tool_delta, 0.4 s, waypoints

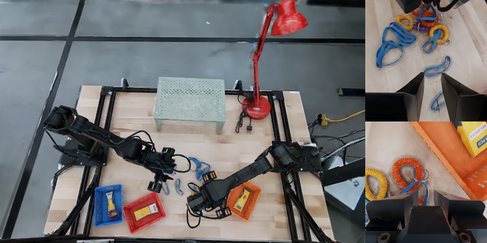R 157 993 119, 18 98 6, 33 0 -95, 21. L -38 910 186, 54 82 -18, -32 0 -95, 20. Camera 1019, 1 90 43, 100 -1 0

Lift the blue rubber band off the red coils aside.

R499500503500500500499 L500500500500500500499
